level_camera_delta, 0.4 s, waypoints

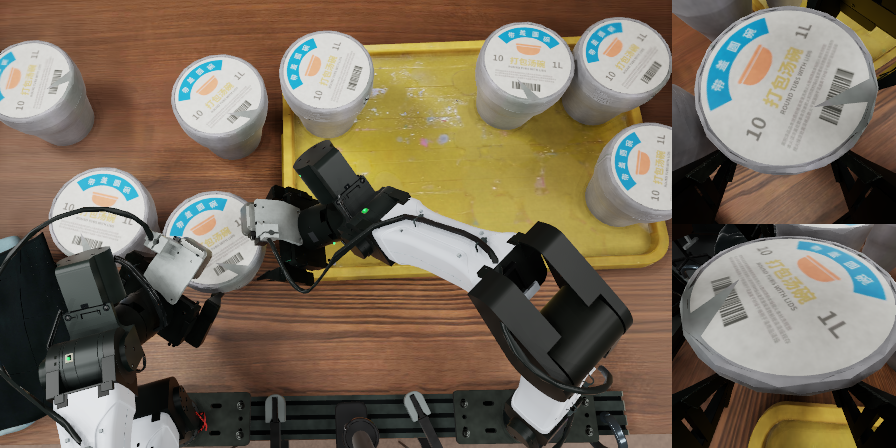R -113 810 222, -78 62 -10, -11 2 99, 94. L -212 789 165, 28 79 54, 84 6 -53, 93. Camera 897, -1 95 30, 100 1 0

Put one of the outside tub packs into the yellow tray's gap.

R483478486500492507500 L509495503500502495499
